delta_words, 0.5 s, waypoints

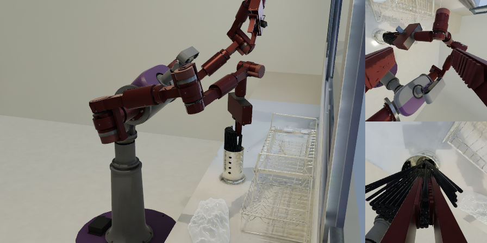R 240 691 1748, 1 100 9, 27 8 -96, 6. L 301 301 1912, -28 64 -72, -24 -77 -60, 71. Base. Camera 923, 0 34 94, 100 0 0

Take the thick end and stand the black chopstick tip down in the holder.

R right 2 near 1 tipaway 0 open 15 L right 0 tipaway 0 open 1
